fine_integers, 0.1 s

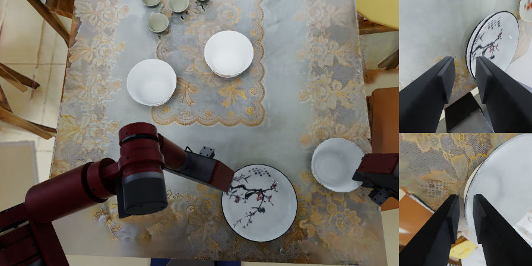R 344 -423 65, 16 27 -95, 47 82 31, 17. L 329 -65 107, -12 -40 -91, -30 -85 42, 26. Camera 264 -62 787, 24 4 -97, 3 -100 -3
34394,-42291,6465,7788,29157,4680,1695,32904,-6540,10740,26704,-4555,-744,2576

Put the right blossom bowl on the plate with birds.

34296,-42200,6243,7781,29177,4682,0,36687,-2768,13309,27039,-3629,1075,2585
